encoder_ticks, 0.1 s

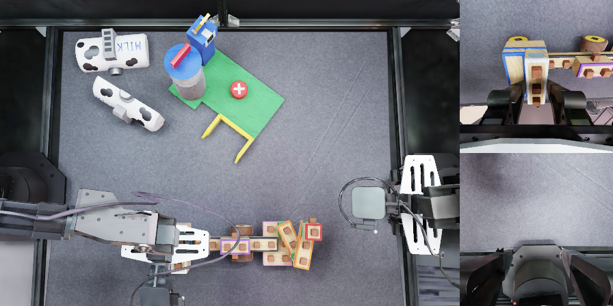R joints 6 -40 39 -2 87 6, -9 -308 194, 1 0 -100, 100 0 1, 53. L joints -8 5 15 -16 65 89, -105 93 121, -27 -6 -96, 2 -100 6, 31. Camera 2 -9 844, 12 0 -99, 0 -100 0
2117,1596,2497,2030,3039,2117,53,1954,2110,2214,1863,2789,3057,31

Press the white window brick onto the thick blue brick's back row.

2117,1596,2497,2030,3039,2117,54,1950,2118,2198,1865,2818,3049,0
